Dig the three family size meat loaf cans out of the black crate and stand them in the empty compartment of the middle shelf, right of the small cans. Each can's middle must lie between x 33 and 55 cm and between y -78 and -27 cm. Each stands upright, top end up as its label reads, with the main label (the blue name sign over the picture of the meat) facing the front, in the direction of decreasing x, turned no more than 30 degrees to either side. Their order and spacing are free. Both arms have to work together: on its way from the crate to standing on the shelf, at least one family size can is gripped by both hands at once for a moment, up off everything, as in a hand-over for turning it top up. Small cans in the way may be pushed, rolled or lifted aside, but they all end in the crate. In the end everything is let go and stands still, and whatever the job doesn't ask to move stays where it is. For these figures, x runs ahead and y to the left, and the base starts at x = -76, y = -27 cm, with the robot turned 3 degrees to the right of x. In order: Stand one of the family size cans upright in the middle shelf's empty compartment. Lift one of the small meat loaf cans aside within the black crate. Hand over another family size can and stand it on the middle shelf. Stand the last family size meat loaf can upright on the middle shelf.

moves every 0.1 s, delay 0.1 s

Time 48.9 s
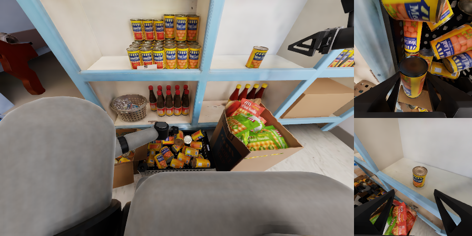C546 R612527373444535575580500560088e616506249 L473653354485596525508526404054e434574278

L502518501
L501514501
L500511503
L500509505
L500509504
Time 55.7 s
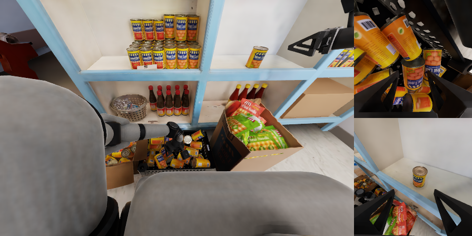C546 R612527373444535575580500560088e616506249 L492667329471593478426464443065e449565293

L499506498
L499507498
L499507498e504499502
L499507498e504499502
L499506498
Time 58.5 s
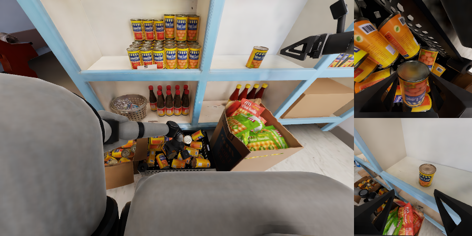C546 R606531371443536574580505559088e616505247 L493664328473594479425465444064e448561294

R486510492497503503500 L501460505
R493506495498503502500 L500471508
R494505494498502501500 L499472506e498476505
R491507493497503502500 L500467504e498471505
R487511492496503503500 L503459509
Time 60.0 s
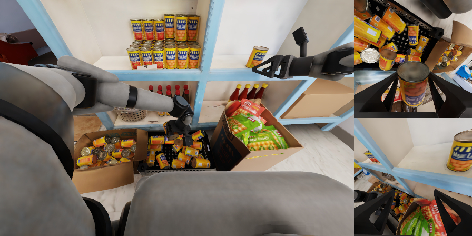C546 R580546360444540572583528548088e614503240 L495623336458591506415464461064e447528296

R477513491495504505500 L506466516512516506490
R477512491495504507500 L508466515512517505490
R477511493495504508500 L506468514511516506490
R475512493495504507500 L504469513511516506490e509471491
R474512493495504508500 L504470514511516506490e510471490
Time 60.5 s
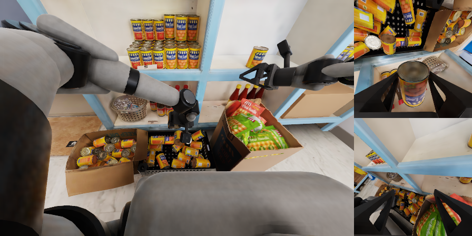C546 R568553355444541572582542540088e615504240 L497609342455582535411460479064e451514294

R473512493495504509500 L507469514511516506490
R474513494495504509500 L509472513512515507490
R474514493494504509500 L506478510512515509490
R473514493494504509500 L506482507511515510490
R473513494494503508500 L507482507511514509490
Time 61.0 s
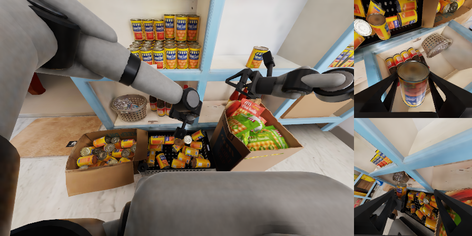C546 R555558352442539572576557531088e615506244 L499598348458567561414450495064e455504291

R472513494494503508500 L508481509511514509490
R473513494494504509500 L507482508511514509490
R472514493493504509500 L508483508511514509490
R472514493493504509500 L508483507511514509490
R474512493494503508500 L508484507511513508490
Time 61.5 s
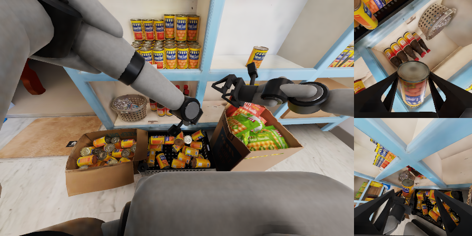C546 R541563349441537572568570521088e616511250 L501591352466548581423436506064e459500289

R478512494495502507500 L507486506509511507490
R483510496496502506500e496504511 L506488505508509506490
R490507497497502503500e496499507 L505491504505505503490
R493500501499502502500 L504493502504504502490
R494496504500502502500 L503492503504504502490
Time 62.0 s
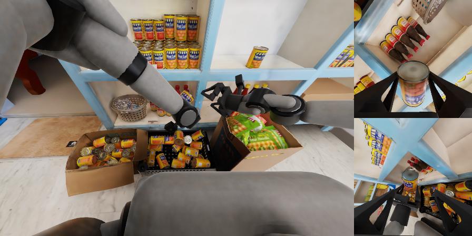C546 R532569346439537570561578512088e615515256 L504587354475535590432427510064e462497287

R493503499498501502500 L503492503505504502490
R494504499498502502500 L503493502504504502490
R494505499498502502500 L504493502504504502490
R493506497498501503500 L504492503504504502490e495502500
R494506497497502503500 L503492503504504502490e494503500
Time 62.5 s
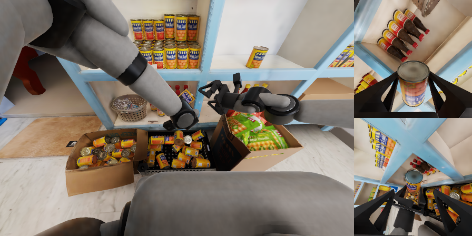C546 R529568346439534571559580512088e615516259 L505585355481530593436424511064e463496287

R496505498498501502500e497499504 L500495502503501501490
R497503498e497497502 L497496501
L499496501
R502497504 L499496501
R502499503 L499496501
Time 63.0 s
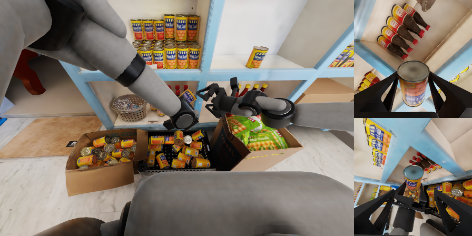C546 R527571344438535570557582509088e614516260 L506584355483528594437423512064e462497287

R502499503 L499496501
R501499502 L499497501
L500498500
hold
hold
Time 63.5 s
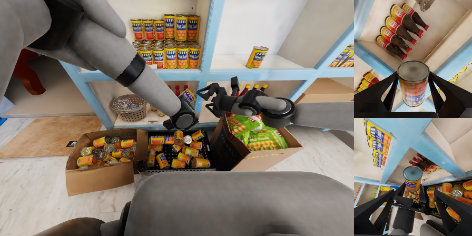C546 R527570345439535571557582509088e614517261 L505584355482527595438423510064e462497287

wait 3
R492503512501500500500
R483505524502500500500
R483505518
R484511512
R486513517
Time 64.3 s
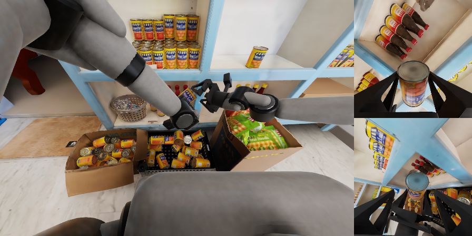C546 R521570353438532572556582512088e612521269 L505583355482527595438422510064e462497287

R486513518 Le493505501
R485512511 Le492505502
R489511509 L498503500
R492510509e495517512 L498503499
R496507504499501499460e498513507 L500502500
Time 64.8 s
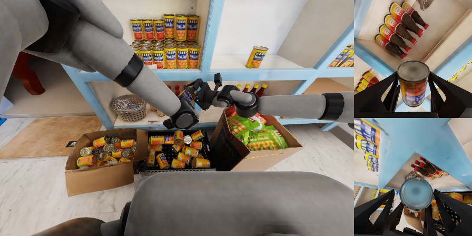C546 R515573361438532572556582512088e608526278 L506583356482526595437423510064e460498287

R499508499499500498460
R499506497499499499460
R497503497500499499460
R498504496500499499460
R497503496500499499460
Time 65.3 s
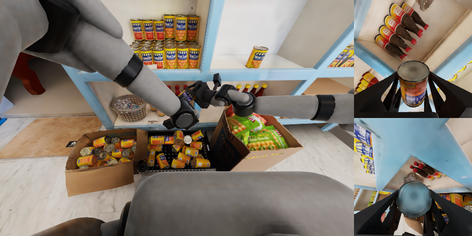C546 R516574362440533573557582510064e608529279 L505583356482526595437423510064e460498287

R498502497
R498502497
R498502497
R498501498
R498501498 L500501499500500500518
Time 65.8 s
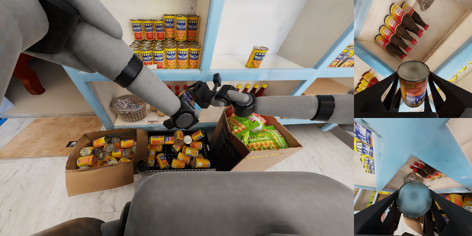C546 R516574362440532573557581511064e608529279 L505583356482527595437423510064e460498287

R498501498 L500501500500500500518
R498501498 L500501500500500500516
R501499502 L498502499
R503497504 L498502499
R503497504 L499502499
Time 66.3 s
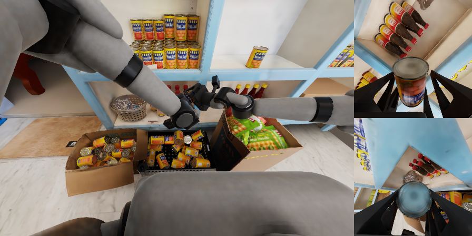C546 R514576360439534572557581510064e608529279 L506583356483526595437423510080e460498287

R503498503
R503499503 L502497485
R502500502 L505493471
L506490465
L502492479
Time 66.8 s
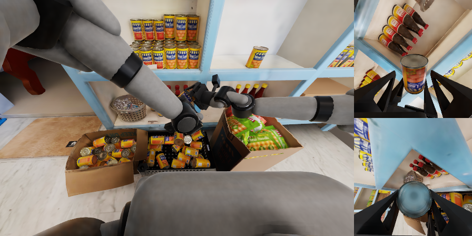C546 R514575361439533572557581511064e607529279 L508581348483527595437423511080e460496286

L502493478
L502491472
L506491464
L503492478
R514495501501499498490 L499503494497498496500e505493494
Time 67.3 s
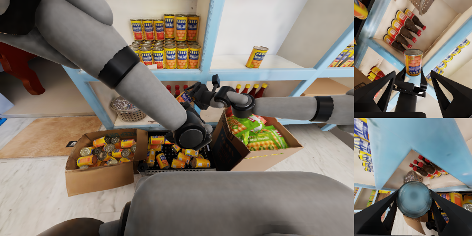C546 R514576361439533572557581510064e608529279 L510577334483527595438423511080e460492282

R528489501502499496490 L495511504494496493500e501497496
R538484503503500495490 L495515506492497493500
R522488501502499497490 L497511504495498495500
R519489499502498498490 L495512504494496494500
R523488498501497497490e509491481 L496515505492496492500
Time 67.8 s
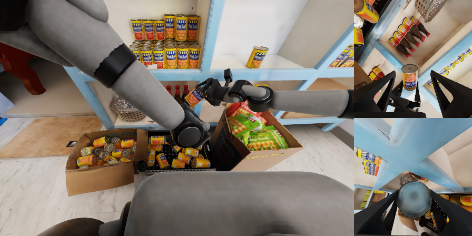C546 R527572362441536572563577512064e612522271 L509581334482537591430430515080e459492281

R535485501502499495490e510487476 L495517506492496491500
R525491501502500497490 L496511504495497494500
R521495497501498497490 L497512503494497494500
R525491498501497496490 L497515505492496492500
R536486502503499495490 L495517506492495491500
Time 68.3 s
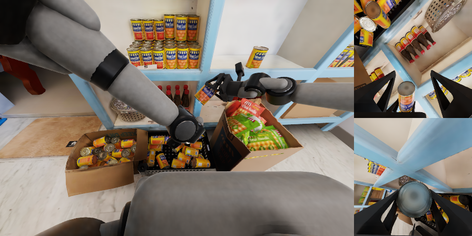C546 R539566362440539570566573516064e614517263 L507588335482550585422440519080e455495283

R528488504503501496490 L496511504495497494500
R524492500502499496490 L497511503494497494495
R527490499502498496490 L497514505492496493495
R537485502503499495490 L495517506492495492500
R528489504502500496490 L496513503495497495500
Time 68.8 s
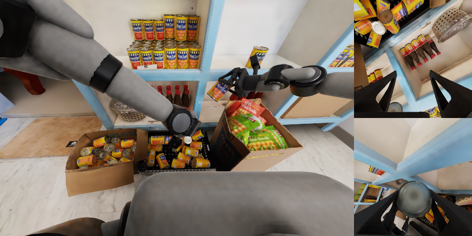C546 R553560362442541571571568519064e615511255 L506594337484562577414453520075e450499284

R524491501502499496490 L496513502494497494500
R526490499502498495490 L497515504492497492500
R536486501503499494490 L494517506491495491500
R527489503503500496490 L495512504494497495500
R524491501502499496490 L496512503495497495500
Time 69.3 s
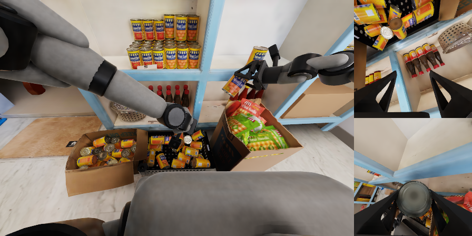C546 R568554364445542572576561522064e615507250 L504601339488572569408466520075e446503284

R526491500501497495490 L497515503493497493500
R536485503503499494490 L495518505491495491500
R527489503503500496490 L496512503494497494500
R523491502503498494490 L496512503494497495500
R527491503505496492490 L496515503492497493500
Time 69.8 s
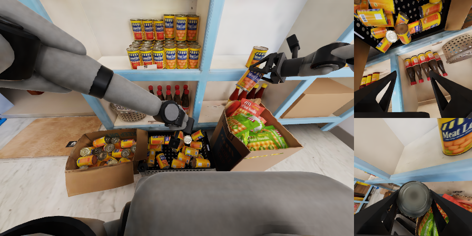C546 R581549365447544572580554526064e615505247 L503607340493580560404478519075e443507285

R535486506507497490490 L495517505492496492500
R524492502504499493490 L495512502494497495500
R524494502503499494490 L497512502494497494500
R528491503505496492490 L497514504493496492500
R536487506507497490490 L494518505491495492500
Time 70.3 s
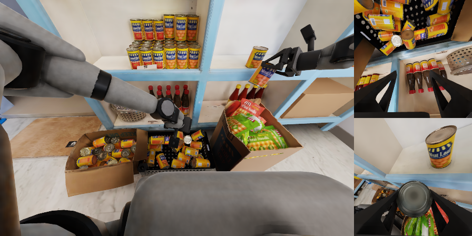C546 R593544367449545573585540535064e615504246 L502613342501587550402492516075e441511286

R523493503504499494490 L495513502494497495500
R522494503503498494490 L497512502495497495500
R528491505505497491490 L497515503493497493500
R536487506507498490490 L495518504491496491500
R521493504504498494490 L496512502494497494500
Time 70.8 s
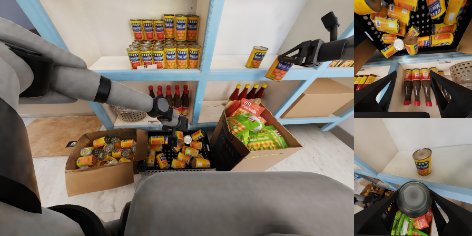C546 R608537369452546575588524541064e615504247 L500619344509591539401505511075e439516287

R521495505504497493490 L497512501494497495500
R527491507506496491490 L498514503492496492500
R533488509507497490490 L496517505491495491500
R526492518505497492490 L497518502490496491500
R517496529504497494490 L499518502490496491500
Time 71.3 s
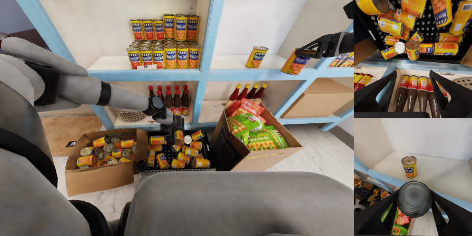C546 R623531372456545578589506546064e615506251 L498626346518594528402518503075e438522289

R509501530502497496490e504522532 L500515502491496491500
R499507532500497499490e501525534 L501516500492497492500
R497512534 L501517501493497493500
R495516534 L501517502493497493500
R490511525 L502512500495498495500
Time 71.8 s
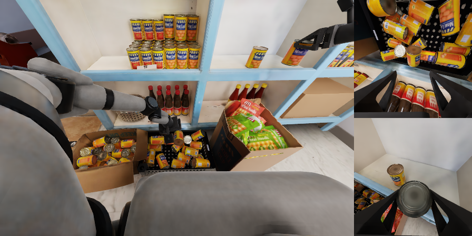C546 R628530388458545579588500547064e615514267 L497633347529594517405531493075e438529291

R490505520 L504515501498499498500
R495503517 L507517502
R498506515 L507518502
R495508512 L506515502
R494505510 L505512503
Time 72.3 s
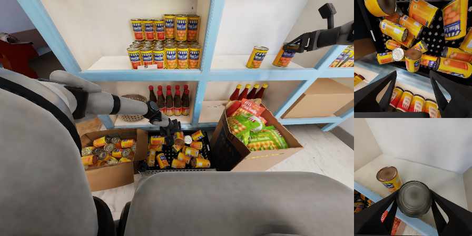C546 R627534397457545578588501548064e610518278 L498640348532594513406533491075e441535294

R496502509 L504510502
R497500508 L503509502
R496501508 L503508503
R496502508 L503508503
R496502507 L504508502e501511501
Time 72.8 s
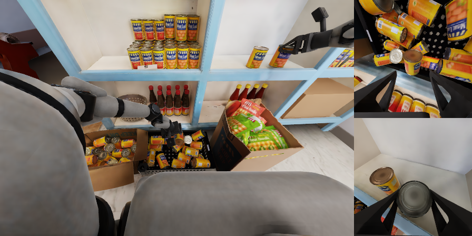C546 R626536401457545578588502548064e607520282 L499644349532594513406533491075e442539295

R496500505 L503506502
R496498502 L501504500
R498497501 L498503500
R499498501 L498503499
R498497501 L498503499
R498497501 L499502500
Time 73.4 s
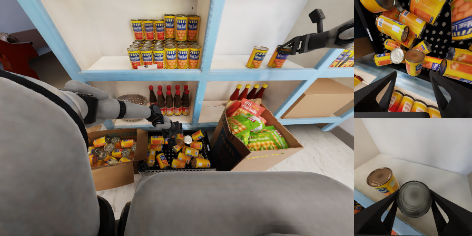C546 R626537402456545578588502548064e606520284 L501645349533593514407534491075e442541295

R498499501
hold
hold
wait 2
L500503502501499497500
R500502500 L500506503502499495500
